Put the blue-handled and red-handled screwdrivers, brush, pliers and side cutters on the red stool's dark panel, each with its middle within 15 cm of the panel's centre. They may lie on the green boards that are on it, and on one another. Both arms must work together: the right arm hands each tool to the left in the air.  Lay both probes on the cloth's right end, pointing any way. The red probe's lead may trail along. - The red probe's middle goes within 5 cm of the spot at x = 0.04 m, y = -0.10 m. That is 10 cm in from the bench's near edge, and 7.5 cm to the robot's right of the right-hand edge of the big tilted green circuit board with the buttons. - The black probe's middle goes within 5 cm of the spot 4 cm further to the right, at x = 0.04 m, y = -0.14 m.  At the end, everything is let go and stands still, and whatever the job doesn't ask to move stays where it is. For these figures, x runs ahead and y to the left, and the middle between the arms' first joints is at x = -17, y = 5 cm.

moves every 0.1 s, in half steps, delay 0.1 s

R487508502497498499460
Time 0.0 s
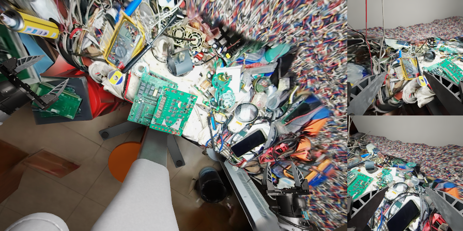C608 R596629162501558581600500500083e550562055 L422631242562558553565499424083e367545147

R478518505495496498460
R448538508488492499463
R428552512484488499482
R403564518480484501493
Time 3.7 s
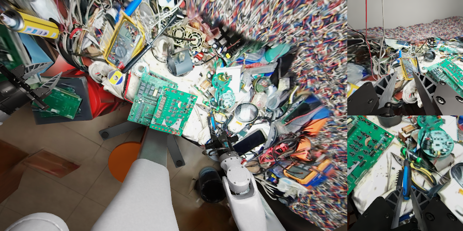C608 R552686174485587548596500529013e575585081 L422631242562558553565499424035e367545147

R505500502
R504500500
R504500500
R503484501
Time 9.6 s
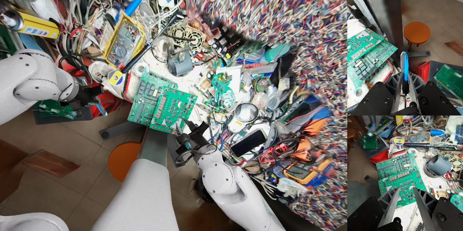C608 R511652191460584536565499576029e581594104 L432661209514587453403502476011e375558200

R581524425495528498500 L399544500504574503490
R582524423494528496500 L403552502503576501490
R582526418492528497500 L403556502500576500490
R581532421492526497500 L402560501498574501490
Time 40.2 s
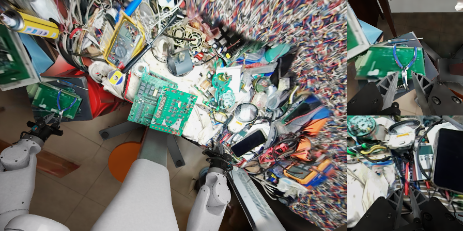C608 R561685152529586541581501442010e511593064 L366702183511590542593506463028e389583118

R463388519500434500492 L535378489498542492500
R436412542501426497492 L563390509498550492500
R411440559500424496492 L588408527500552496500
R391466573500426500492 L610430545501550497500
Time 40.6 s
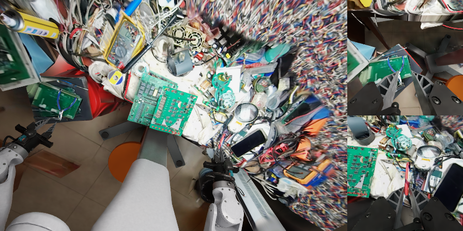C608 R551666158508586550598501483010e530582057 L376680184527590535578501438028e385566115

R390478583503428501492 L617444549501546497500e467460532
R391484586504430500492 L622452555501546497500e462474544
R392486588505430497492 L622456555501546497500
R396488591505432497492 L626456555503546496500
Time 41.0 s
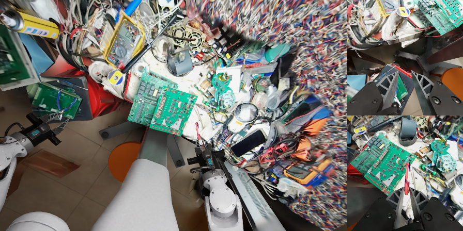C608 R528663173482586547595503532010e553591068 L399669194538589525554500416028e379559121

R398486594506432499492 L626458555503546496500
R402484599508434498492e569568680 L632458552502546495500
R400484600508434498492 L633460549504546494500
R399484601508434498492 L635462541503546492500
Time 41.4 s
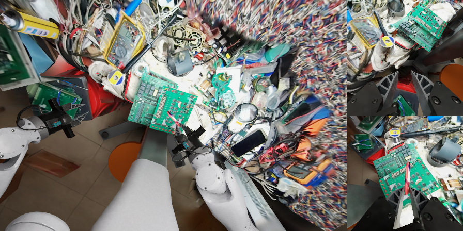C608 R506662187461586534570504571010e568604097 L424661204546588512526499403028e371562137

R400482600508436498492 L637464536502546490500e471524642
R419482584508448498492 L641470525503548487500e483516661
R433484567506460499492 L641474516503548487500
R452490547504472500492 L626484510501542488500
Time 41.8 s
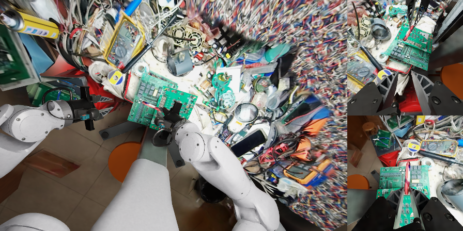C608 R488660202450585518537502593010e570609130 L452655209554584496495499400028e367565165

R465492533504480500492 L608494510502536490500
R483496515502490499492 L572520504501522497500
R492498506 L537542497503514505500
Re491510496 L518548486502510508500e577470593
